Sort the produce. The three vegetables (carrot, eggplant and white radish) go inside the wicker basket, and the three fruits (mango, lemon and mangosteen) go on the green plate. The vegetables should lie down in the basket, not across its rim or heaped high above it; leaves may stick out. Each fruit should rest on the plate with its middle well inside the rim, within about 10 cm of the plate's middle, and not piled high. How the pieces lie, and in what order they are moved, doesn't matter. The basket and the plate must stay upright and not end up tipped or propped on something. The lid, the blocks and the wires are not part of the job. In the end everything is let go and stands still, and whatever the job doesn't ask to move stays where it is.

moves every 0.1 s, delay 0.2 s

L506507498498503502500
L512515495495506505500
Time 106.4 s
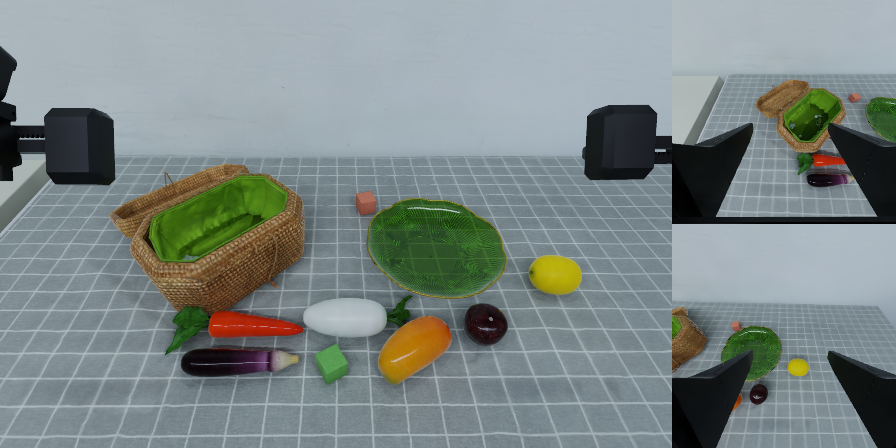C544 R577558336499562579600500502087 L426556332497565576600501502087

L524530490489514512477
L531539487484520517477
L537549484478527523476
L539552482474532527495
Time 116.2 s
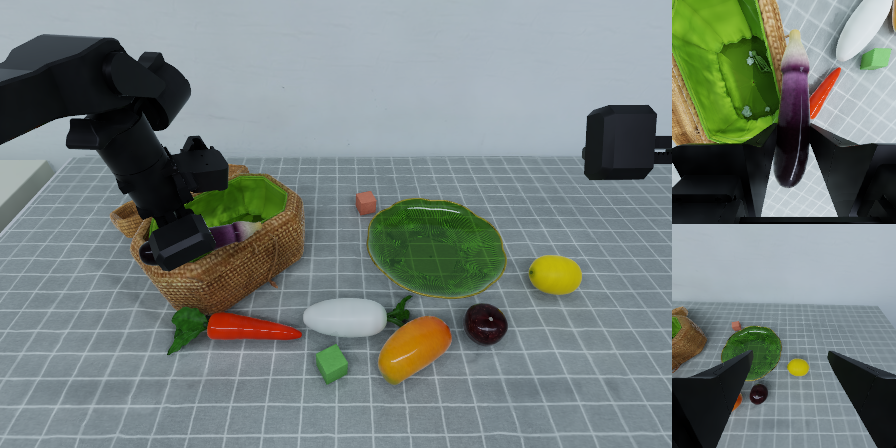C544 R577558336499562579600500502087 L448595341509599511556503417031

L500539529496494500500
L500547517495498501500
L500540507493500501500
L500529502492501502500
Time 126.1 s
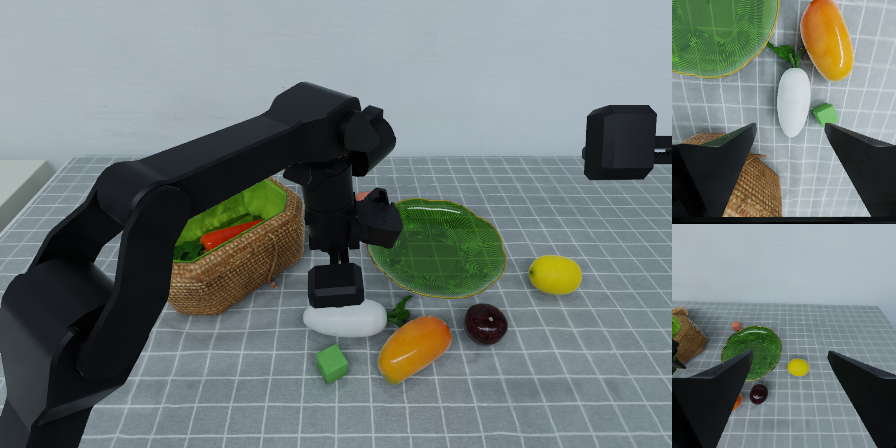C544 R577558336499562579600500502087 L500609330507600498504498400079

L501504499
hold
hold
hold
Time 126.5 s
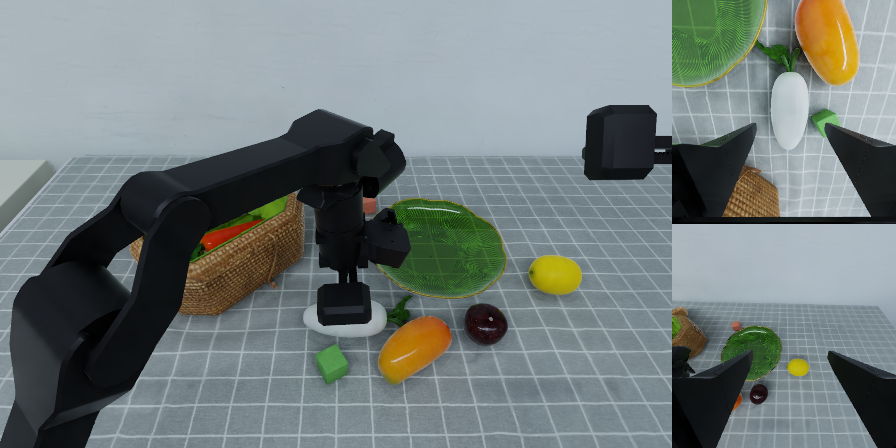C544 R577558336499562579600500502087 L501614329506600497502497400079

hold
L501508500
L501516501
L502524500
L502529499500498500500
L502524499
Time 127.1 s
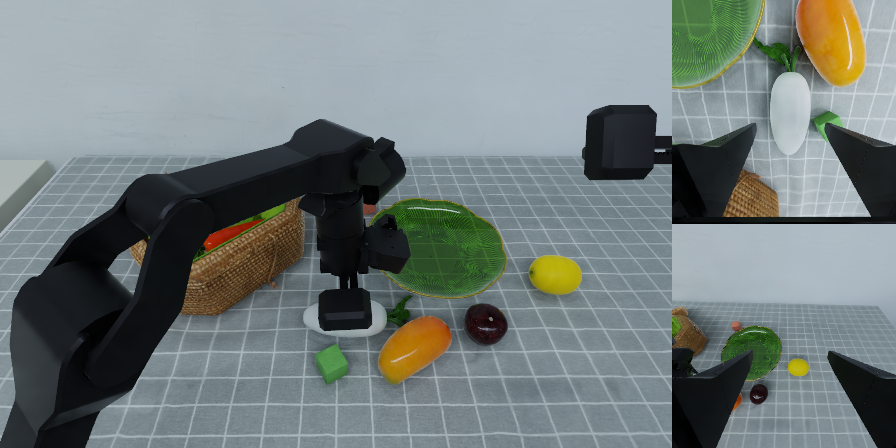C544 R577558336499562579600500502087 L502618329506600497502497400079

L501518500
L501511501
L501510500
L500506500500500500460
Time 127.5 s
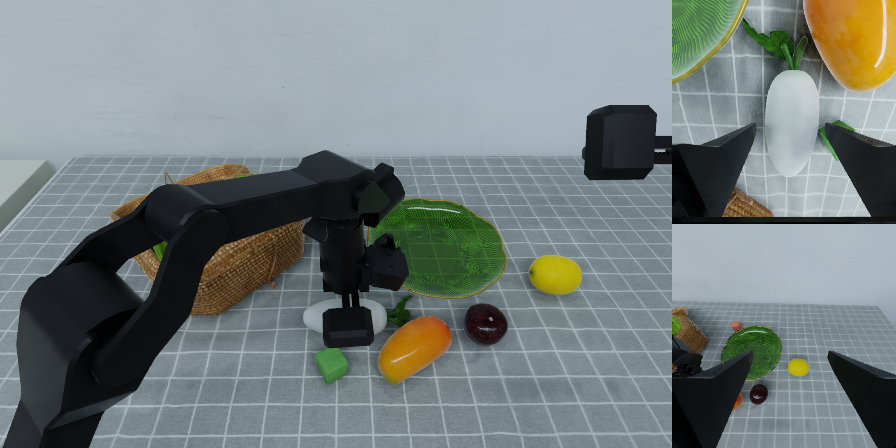C544 R577558336499562579600500502087 L502626329506600497505497400079

L500502500499500500460
L500500499499500500460
L500500500500500500460
L499501500500500500460
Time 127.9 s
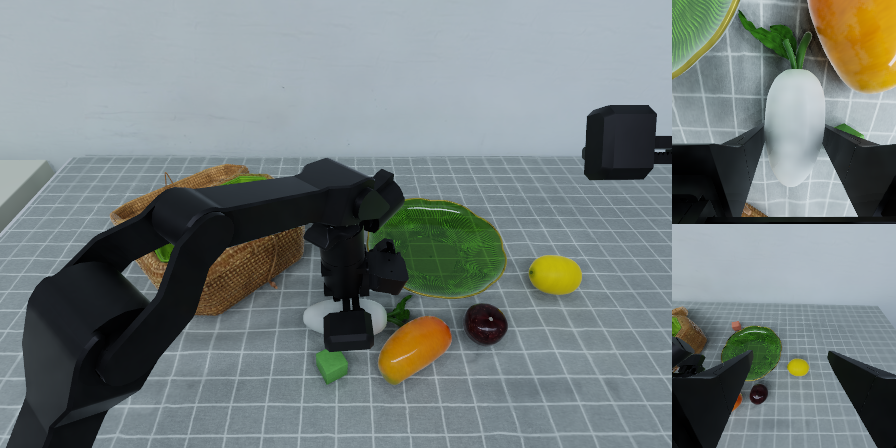C544 R577558336499562579600500502087 L502628329506600497505497400055

L500500500500500500460
hold
hold
hold
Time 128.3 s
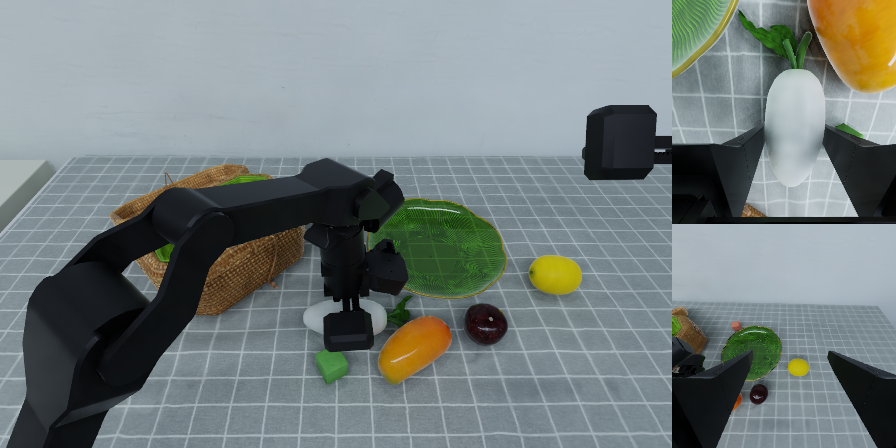C544 R577558336499562579600500502087 L502628329506600497505497400055

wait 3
L493496498500499500505
L487489495
L475479491500497500500
L466473488500495500500
L457465484500493500500
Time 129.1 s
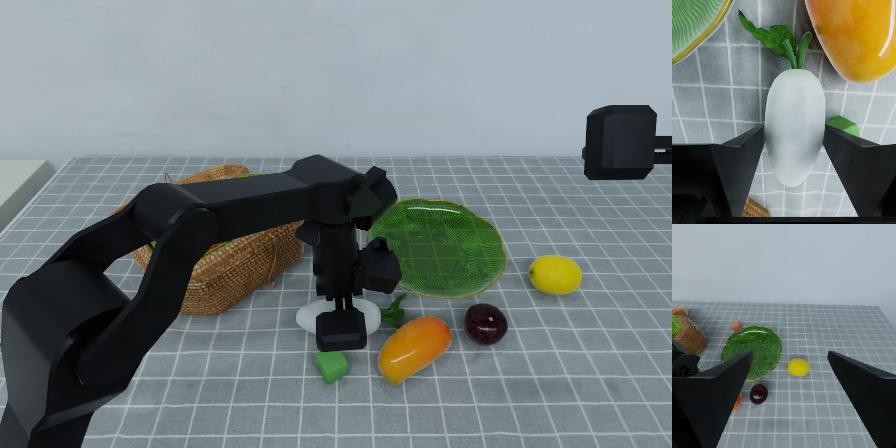C544 R577558336499562579600500502087 L499625328506600497506497400055

L452462482500492500500
L451460484500490500500
L451461487500488500500
L456467507500484500500
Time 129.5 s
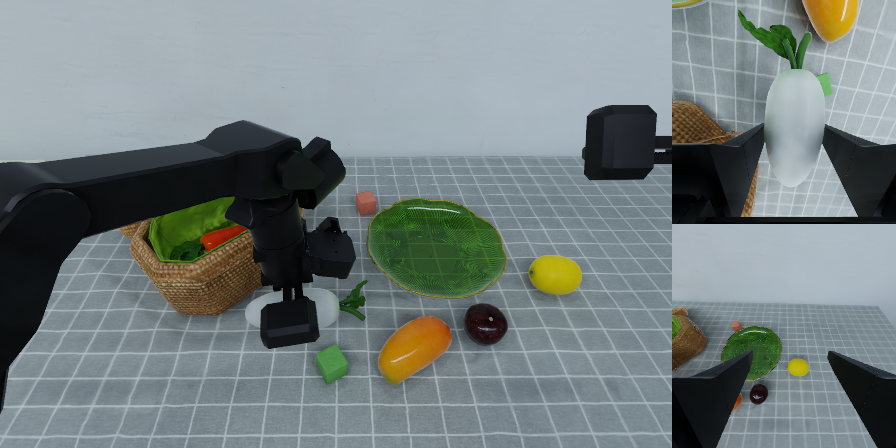C544 R577558336499562579600500502087 L481611322507600498516497401056

L461473526500482500500
L465479544502480499500
L467481552505480499500
L467484557507480498500
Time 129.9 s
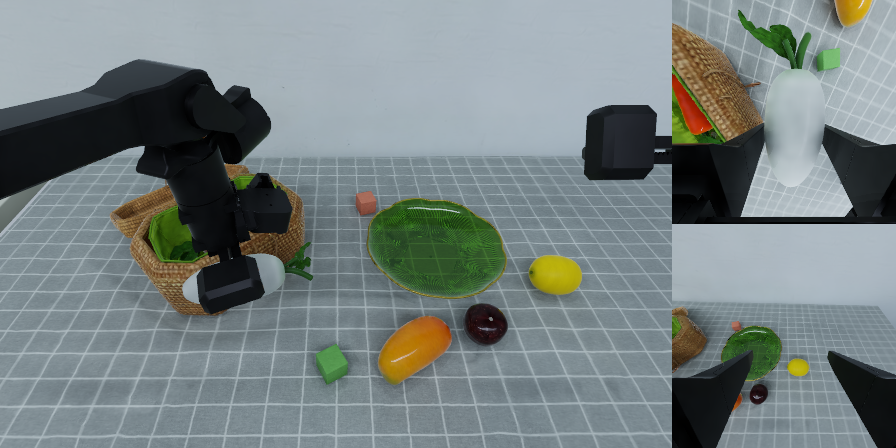C544 R577558336499562579600500502087 L465598327507600500537497407056

L467486557508481498500
L470500551505484499500
L474513544502487499500
L485529528498492500500
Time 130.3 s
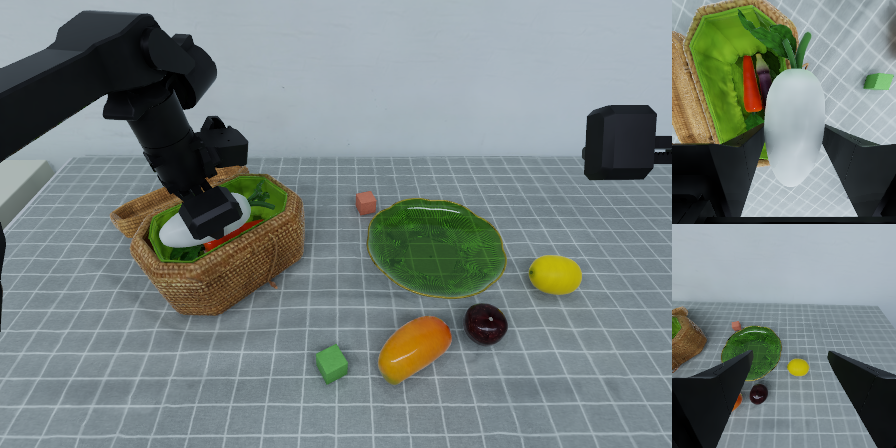C544 R577558336499562579600500502087 L451593349508599511561504421056

L492539514495496501500
L499535504494499501500
L500526502494499501500
L501516500496500501500
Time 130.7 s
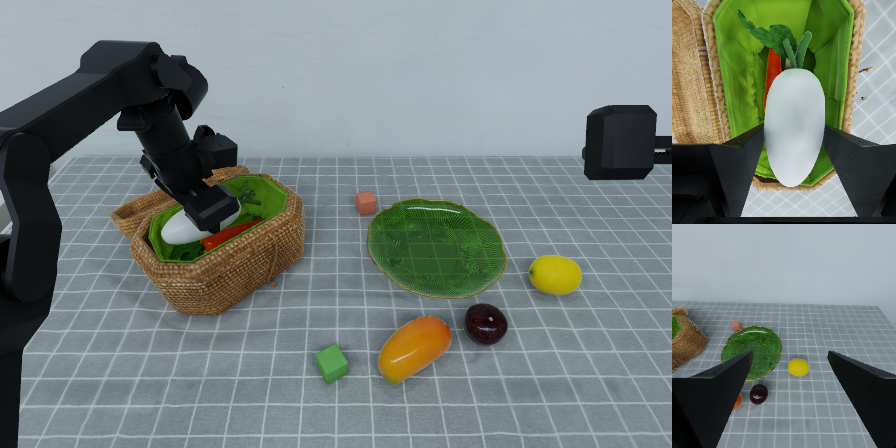C544 R577558336499562579600500502087 L445605359506600508568501427056

L500512500497500501500
L500507500498500500514
L500503501499500500512
L500501500500500500507
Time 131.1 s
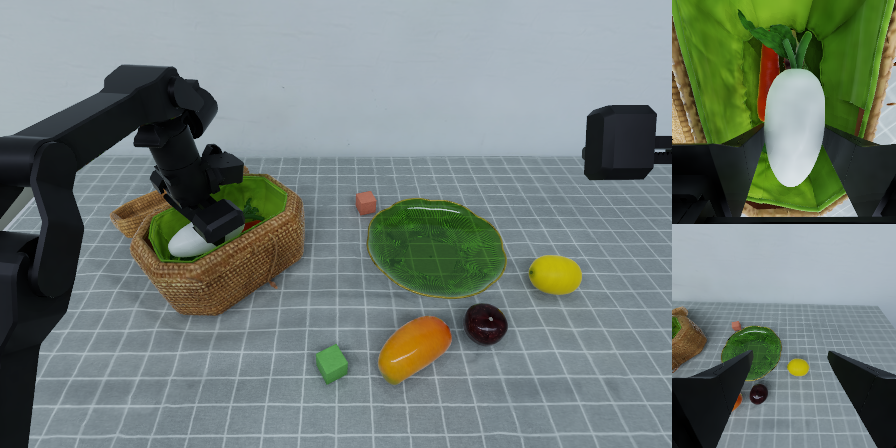C544 R577558336499562579600500502087 L445612359505600502569498427058

hold
hold
hold
hold
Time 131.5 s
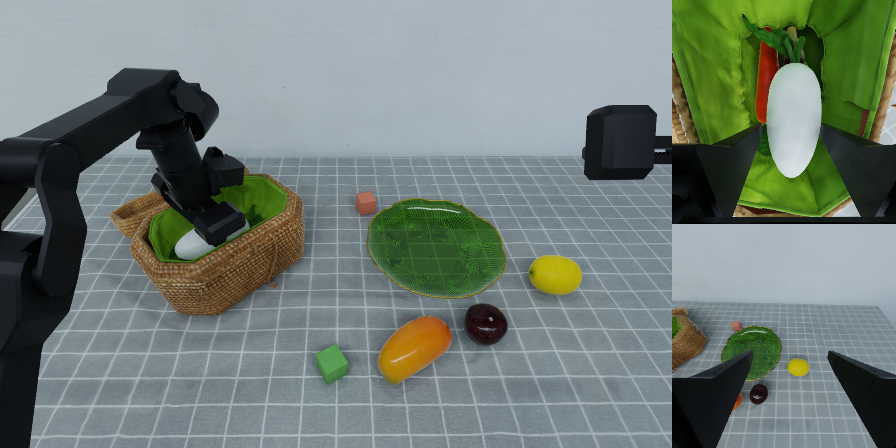C544 R577558336499562579600500502087 L445613359505600502569498427066

R493506498498496497500 L498492499501500500500
R487512496496492495500 L497484498502500499500
R475526491492482488500 L492471492507498501500
R468536488489474482500 L486463487510496503500
R462544487486465476493 L482459482509495503500
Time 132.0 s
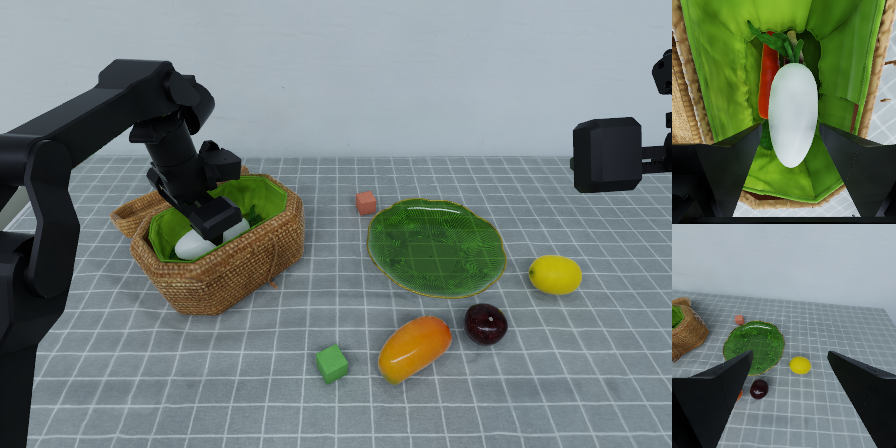C544 R573561334495565576599495510087 L445608358506600504569499428066

R461545486484460473493 L479460480507495502500
R462544486484456473500 L482470484504496501500
R463541486485455474500 L488480488501497500500
R465540486485455476500 L495491494
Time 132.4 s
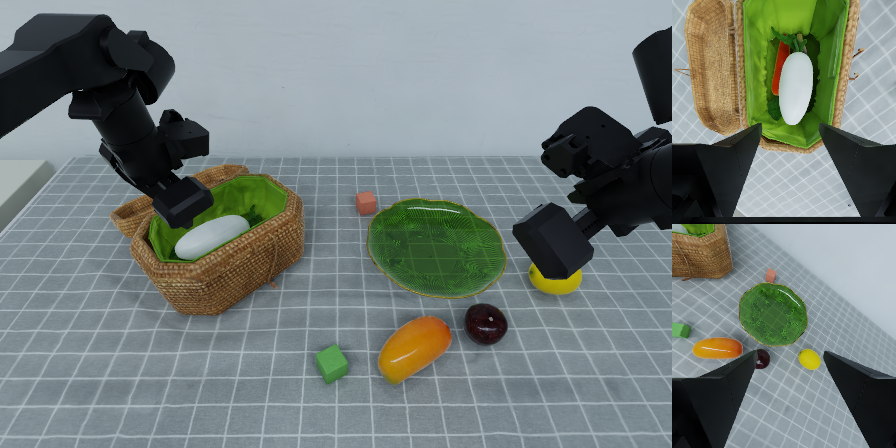C544 R558578329486582556576473559079 L437592352502599516573510433066

R465540486485453478500 L499497498
R464542486486451480500
R462544485486450481500
R462542486487455485500
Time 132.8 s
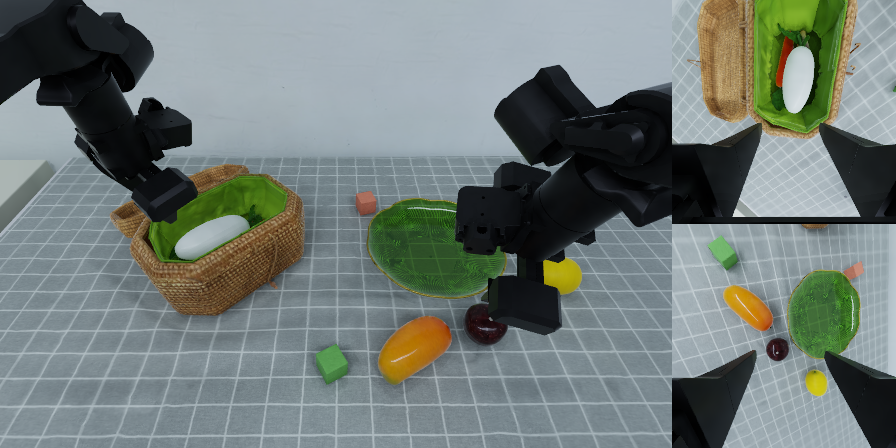C544 R544594323487596527514475596079 L435588349501599516575510434066

R464540487488460488500
R474530491492473493500
R482521494495482496500
R491509498498493499500
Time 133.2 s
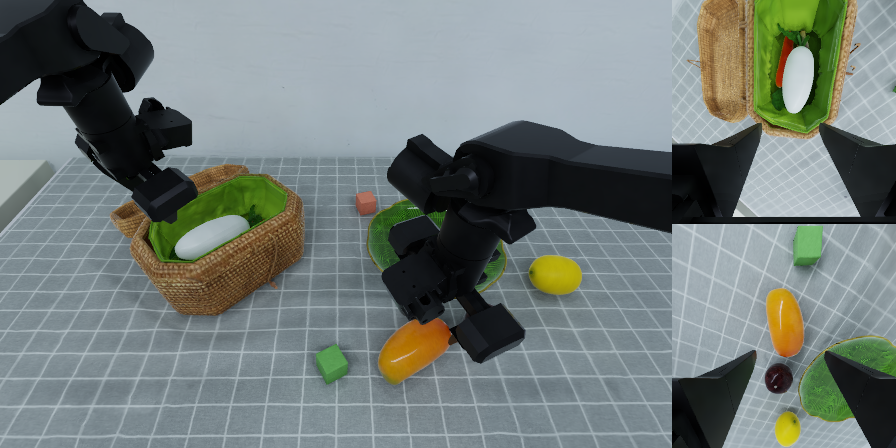C544 R530611318497600504454495589079 L435588349501599516575510434066

R496503500
hold
hold
hold
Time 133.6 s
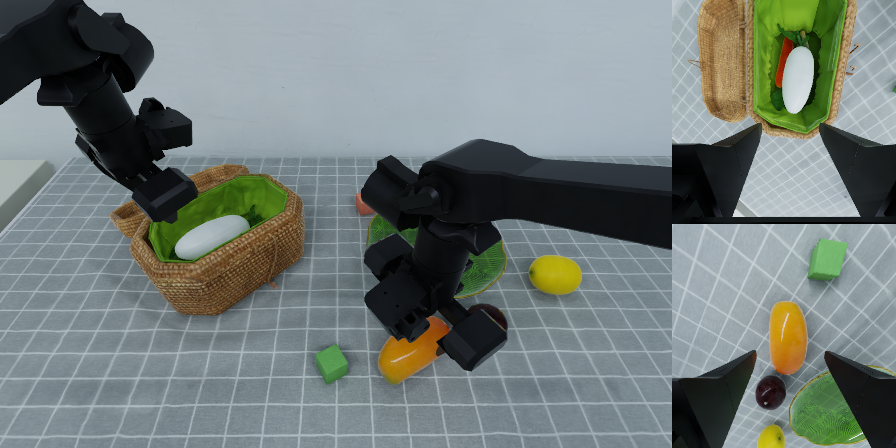C544 R526615317499600500445499583079 L435588349501599516575510434066

hold
R500507500
R500516500
R501525499500499500500
R501528500
R500524500500498499500
R500517500
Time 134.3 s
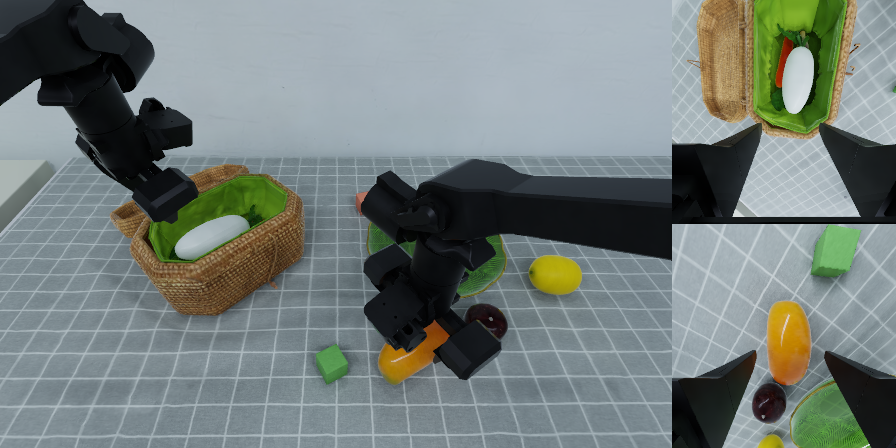C544 R526621317498600501444499583079 L435588349501599516575510434066

R500511500
R500510500
R501506500500500500460
R501502500500500500460
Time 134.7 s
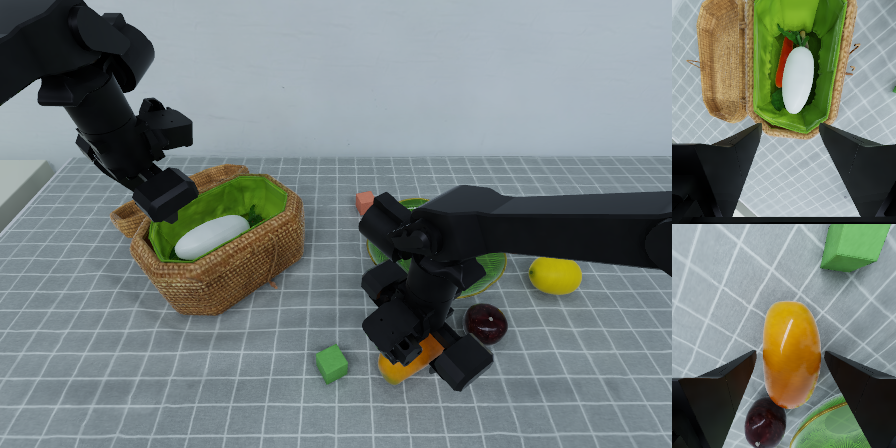C544 R526628317499600500443499582079 L435588349501599516575510434066

R500500500500500500460
R500500500500500500460
R500500500500500500460
R500500500500500500460
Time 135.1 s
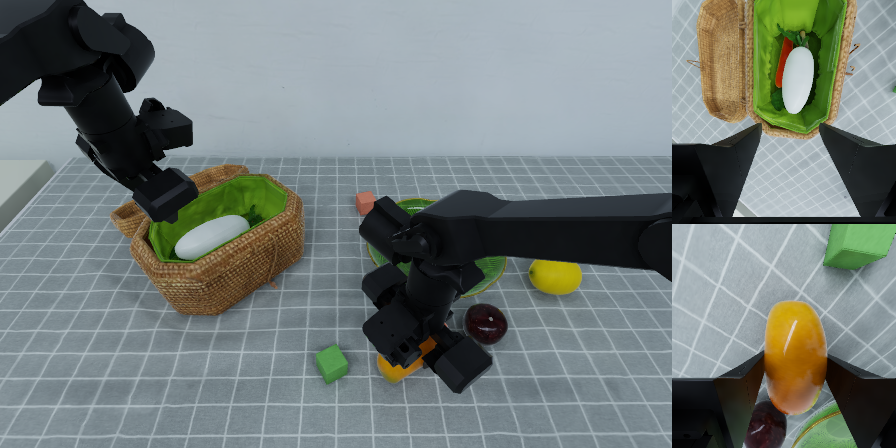C544 R526629317499600500443499582055 L435588349501599516575510434066

hold
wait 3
R500490501500500500505
R499481502
R500466513501503500500
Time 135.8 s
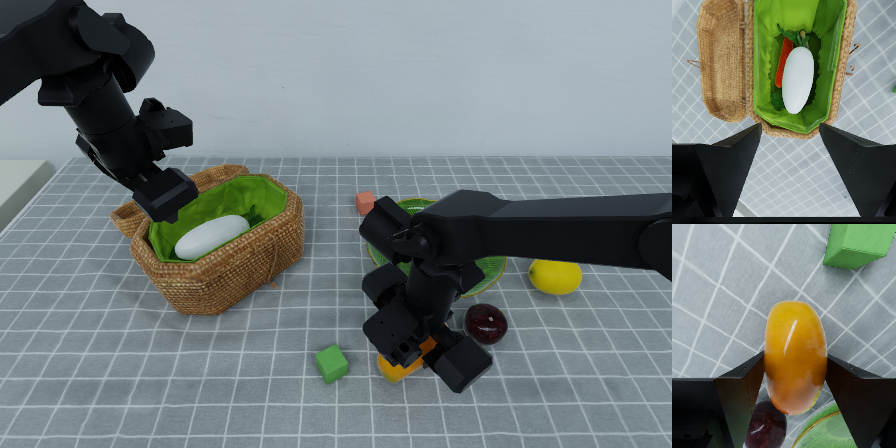C544 R526629317499600500443499582054 L435588349501599516575510434066

R503458522500505500500
R507463541500508501500
R511474554500511501500
R514491564503512502500
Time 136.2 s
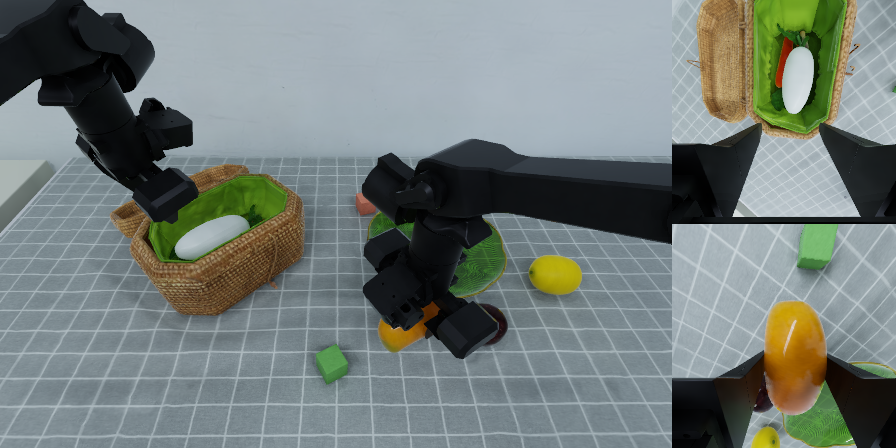C544 R527615324499600501447499585055 L435588349501599516575510434066

R514500568506512503500
R514508570511511504500
R514511570514509505500
R513516562512507504500
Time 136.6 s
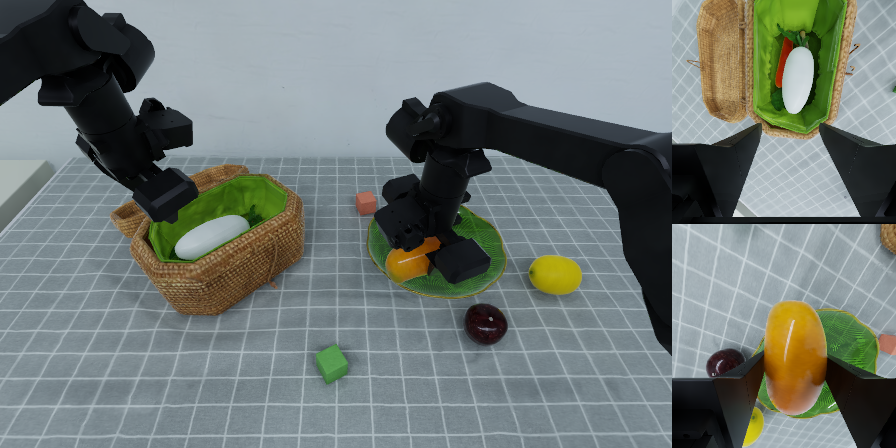C544 R532613349496600506462493592055 L435588349501599516575510434066

R511520554509506503500
R507521536505504502500
R504520522502502501500
R501516510
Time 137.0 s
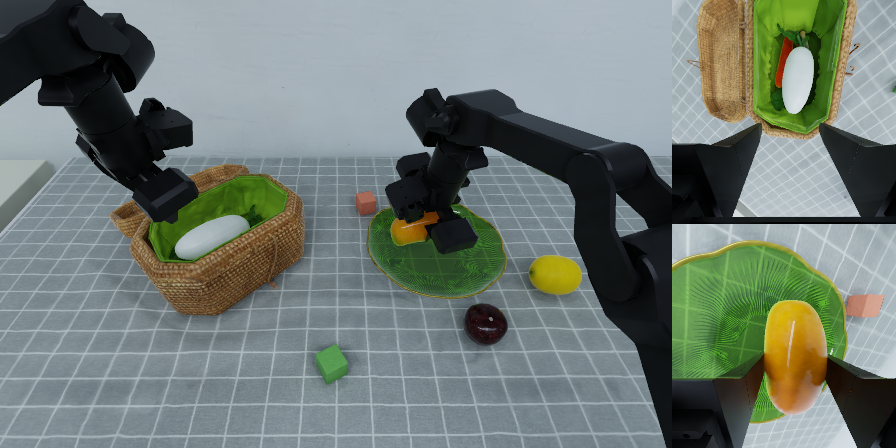C544 R538620372493597522472477593055 L435588349501599516575510434066

R501512505
R500506502500501500515
R500504500500501500515
R500501500500500500510
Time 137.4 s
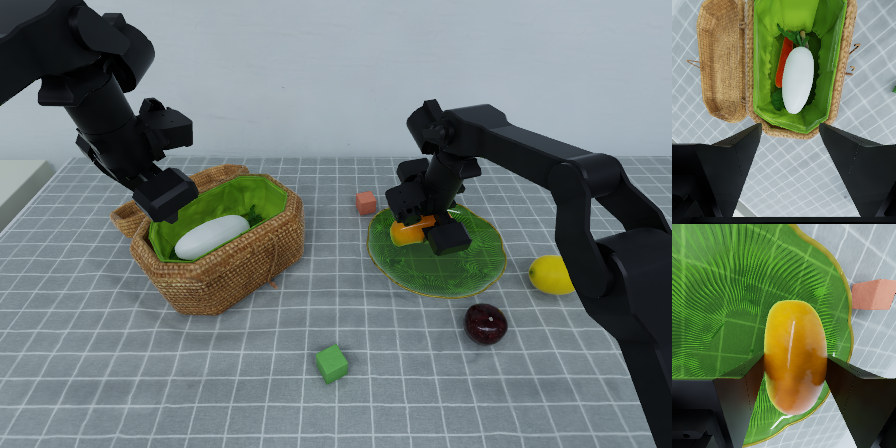C544 R539626377493597523473476593057 L435588349501599516575510434066

hold
hold
hold
hold
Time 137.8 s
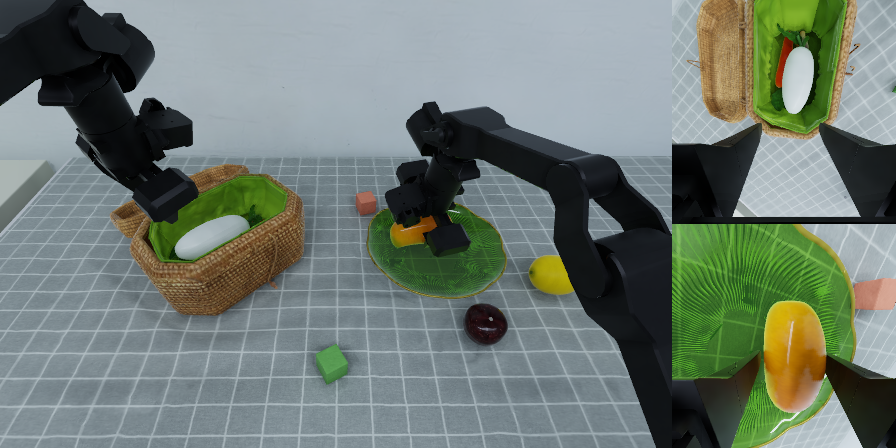C544 R539627377493597523473476593068 L435588349501599516575510434066

R501491499
R502480499502500500500
R520474490500503500507
R537473480498506499507
R555484471493506498513
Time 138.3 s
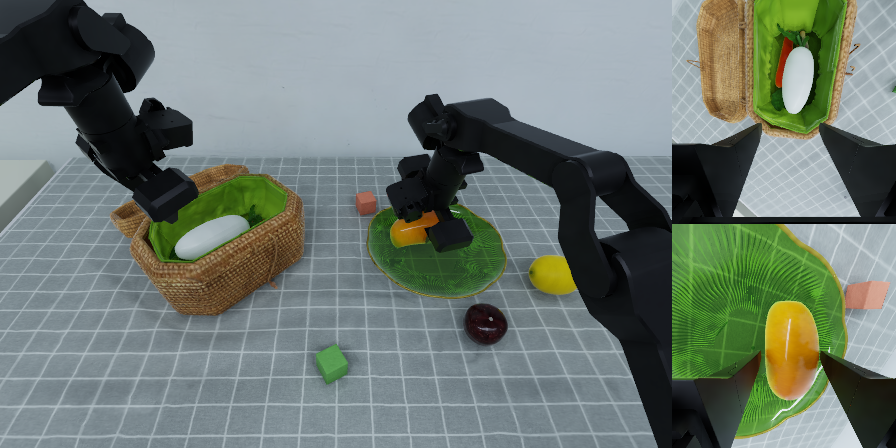C544 R540622376493597523474476593070 L435588349501599516575510434066

R563493467490505497510
R565499464488505497506
R565500464487505498500
R561500466490507499500
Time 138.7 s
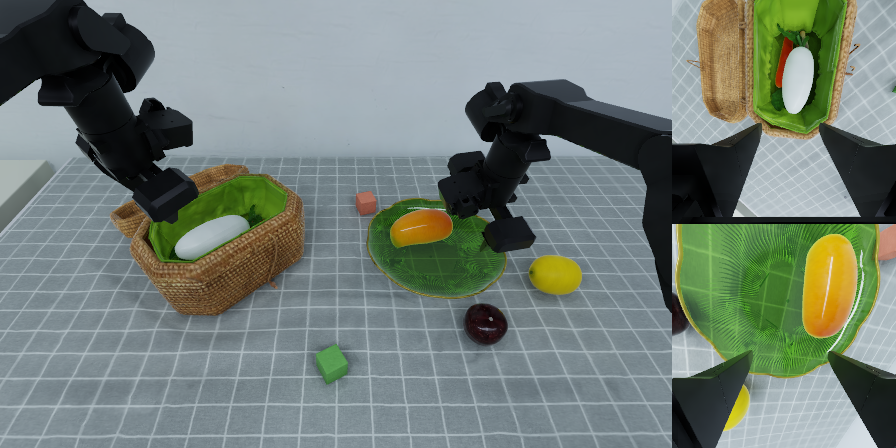C544 R562616364498599514481486597087 L435588349501599516575510434066

R558499469493509500500
R543500477496509500500
R530500484499508500500
R513500492500504500500
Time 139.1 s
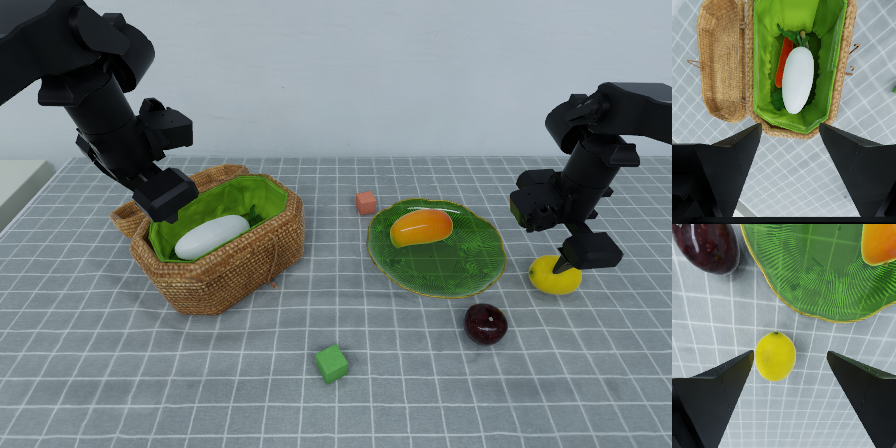C544 R585615351499600502492498600085 L435588349501599516575510434066

R503500497
hold
hold
hold
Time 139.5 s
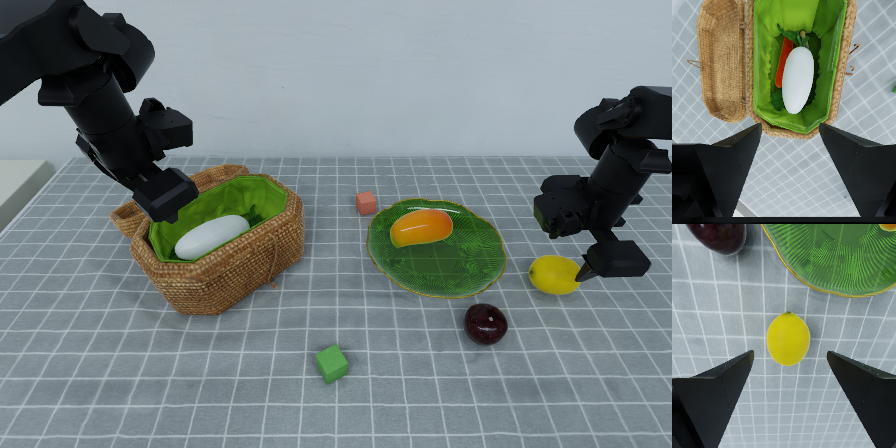C544 R590615348500600501496499600085 L435588349501599516575510434066

hold
R500508500
R501515500
R500523500
R500527500
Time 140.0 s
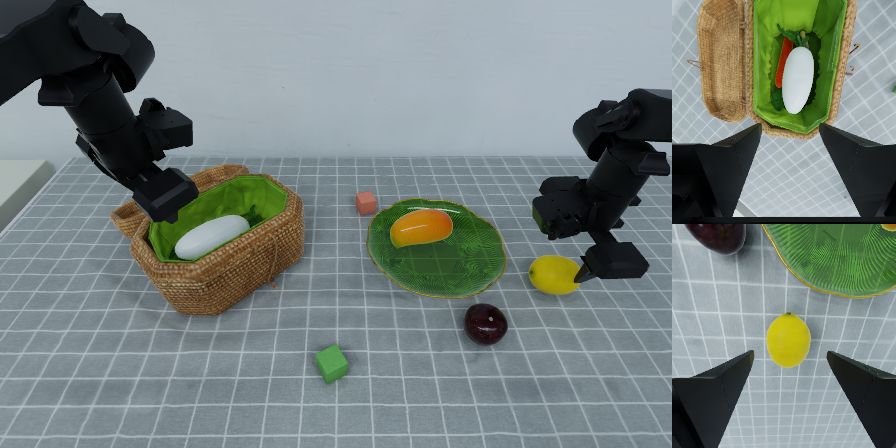C544 R590616348500600502496498600085 L435588349501599516575510434066

R500523500
R500517501
R500511501
R500509500
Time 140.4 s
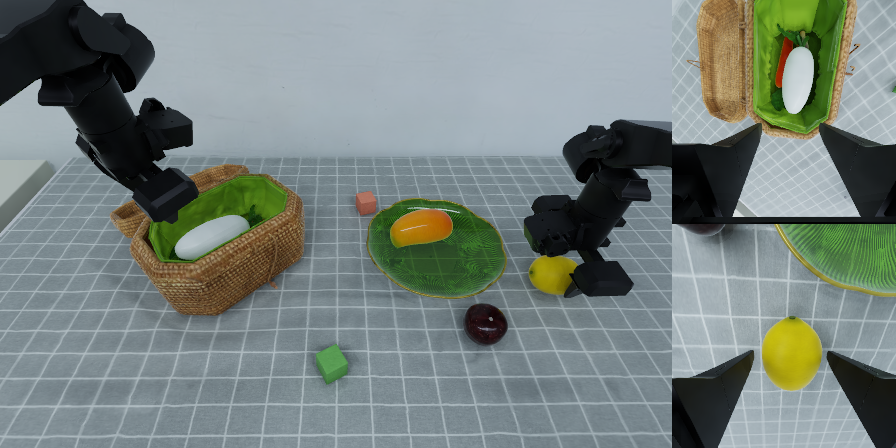C544 R590625348500600501496499600085 L435588349501599516575510434066

R500505499499501500460
R500502500500501500460
R500501500500500500460
R500501500500500500460
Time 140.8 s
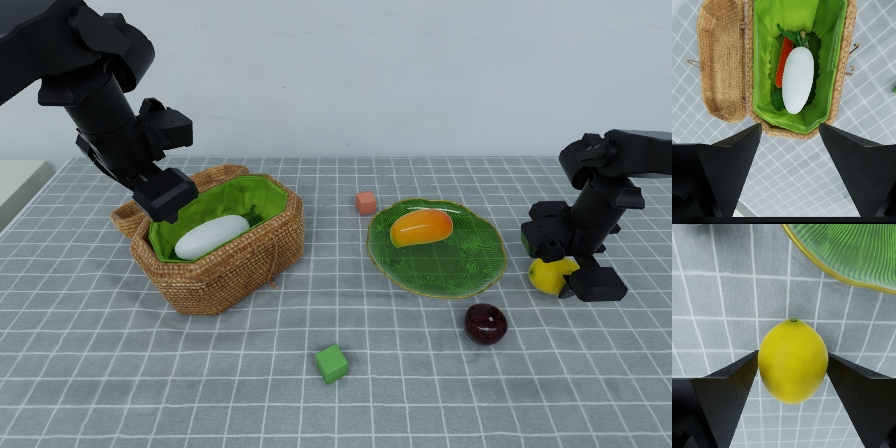C544 R590628348500600501497499600066 L435588349501599516575510434066

R500500500500500500460
R500500500500500500460
hold
hold
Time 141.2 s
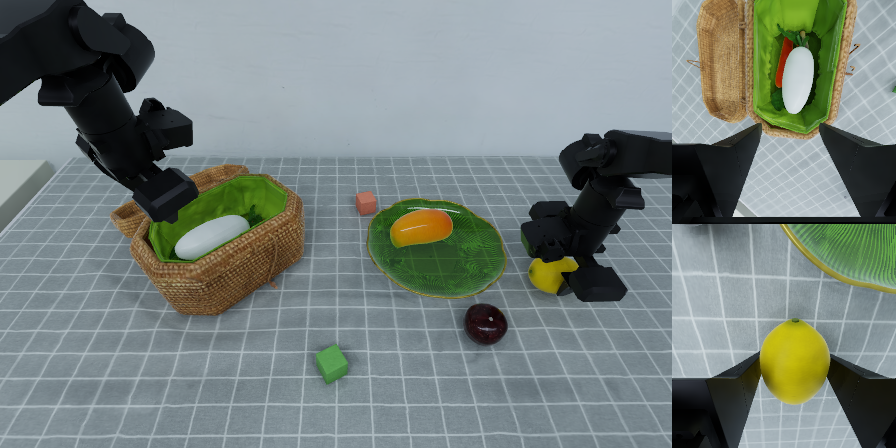C544 R590628348500600501497499600060 L435588349501599516575510434066

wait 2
R498491500500499500505
R496482500
R487469501500496500500
R480459502501493500500
R461462504502484500500
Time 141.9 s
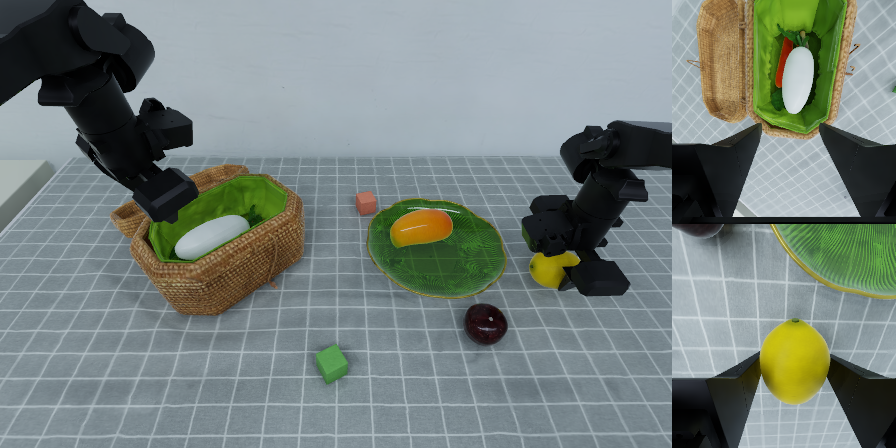C544 R589624348500600502496498600060 L435588349501599516575510434066

R448471506502478500500
R437490508502473501500
R435502508502472501500
R435512508502473501500
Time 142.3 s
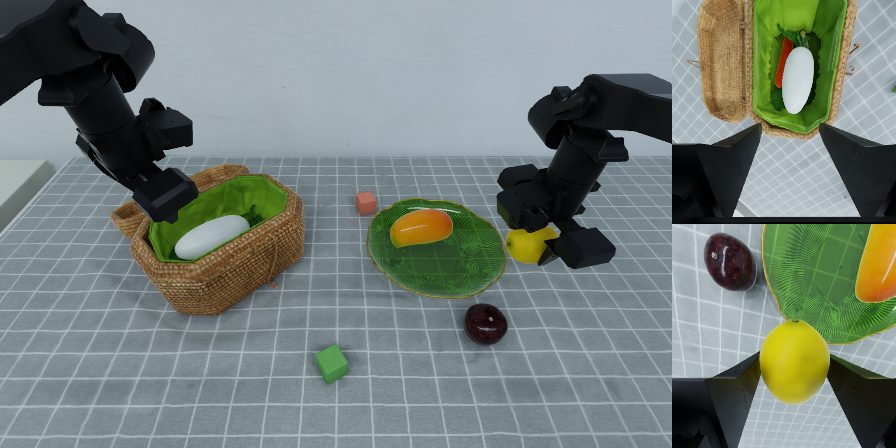C544 R573611351499600503473496596060 L435588349501599516575510434066

R434514509503474501500
R443516508502480501500
R451518507501485500500
R469519505501491500500
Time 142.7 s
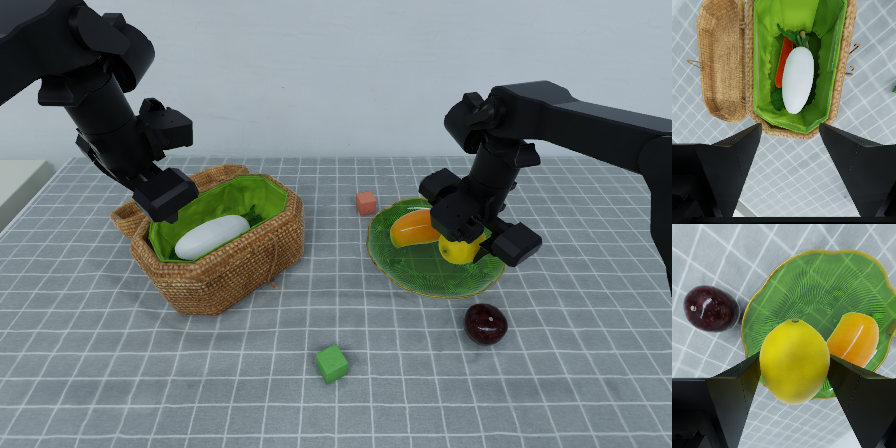C544 R547615354496600505440493580060 L435588349501599516575510434066

R483518503501495500500
R495515502
R498512501
R499507500500500500515
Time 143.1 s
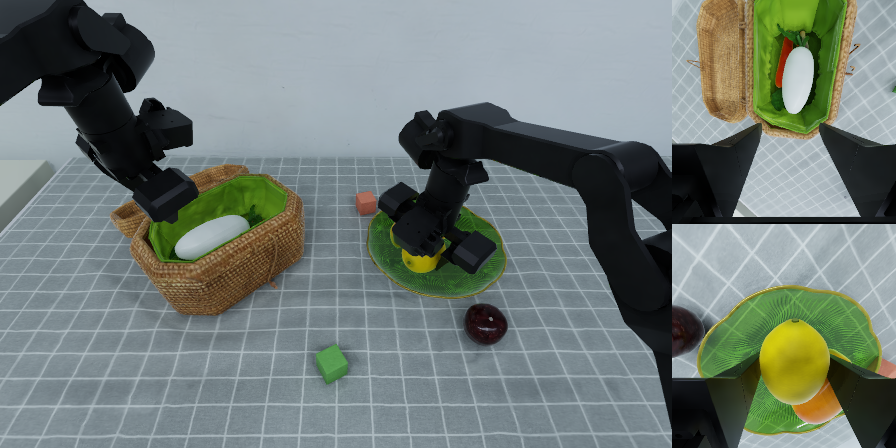C544 R535623356495600505431492572060 L435588349501599516575510434066

R500503500500500500515
R500501500500500500510
hold
hold
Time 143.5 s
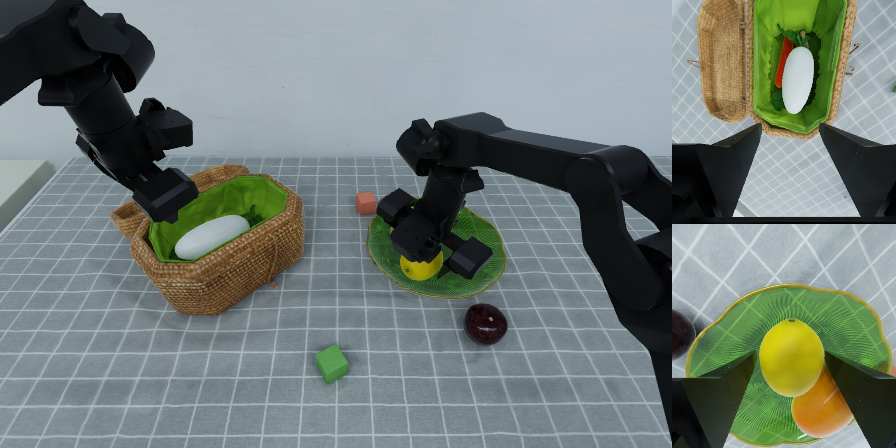C544 R535625356495600505431493572076 L435588349501599516575510434066

hold
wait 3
R501490499
R501479498500502500500
R508470489499518501500
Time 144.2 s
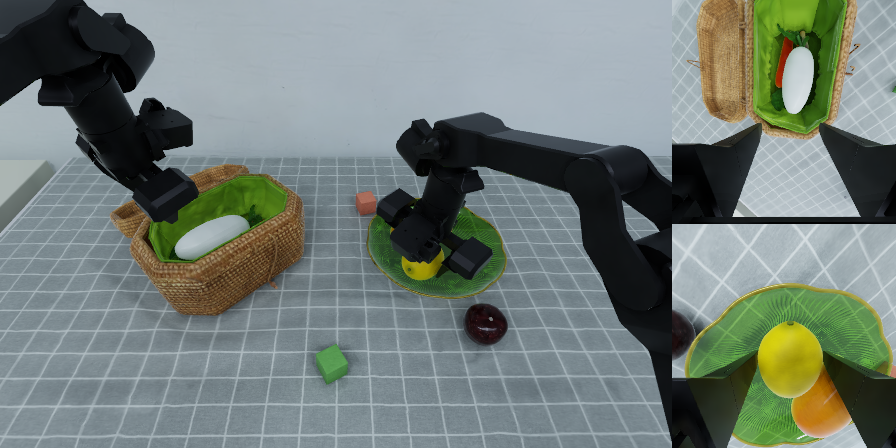C544 R535625356495600505431492572074 L435588349501599516575510434066

R514467480498533502500
R519478472497545503506
R522490468496549503506
R522501466496551503500
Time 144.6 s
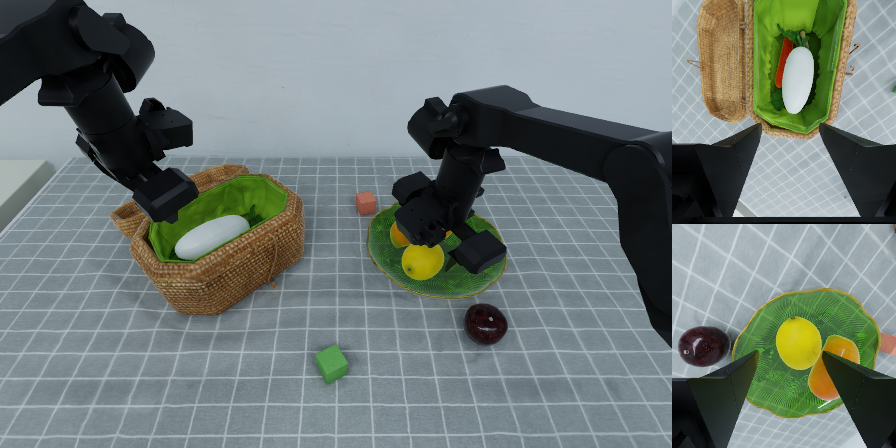C544 R539614350495600505456493589075 L435588349501599516575510434066

R522504467497551502500
R523505467497548502500
R523505466497546502500
R520504471498534501500
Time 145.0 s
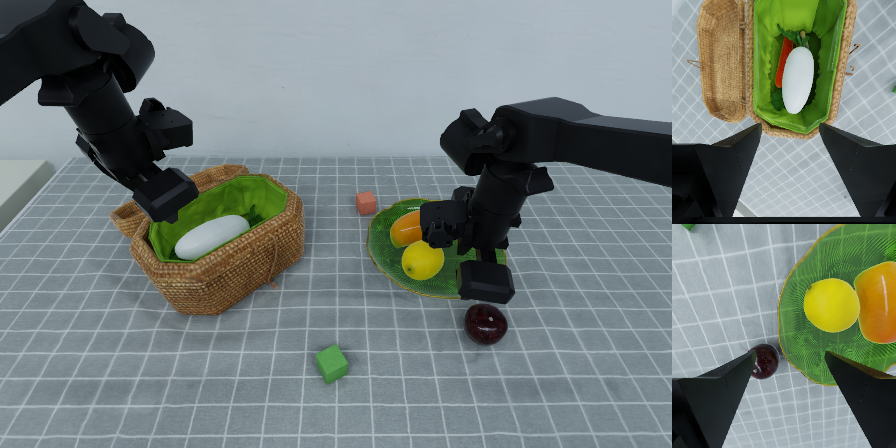C544 R548613336496600504524497597080 L435588349501599516575510434066

R516504476499523501500
R508502488500510500500
R502501496500503500500
hold
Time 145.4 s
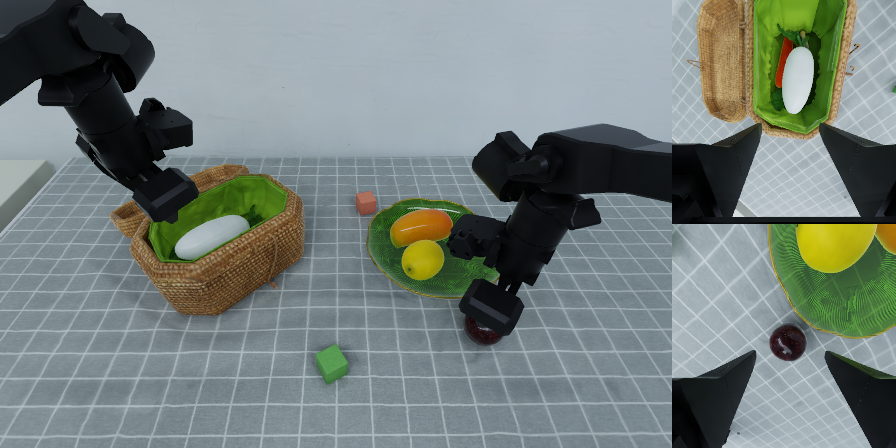C544 R555615326497600503563500578080 L435588349501599516575510434066

hold
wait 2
R500508500
R500516501
R500526500
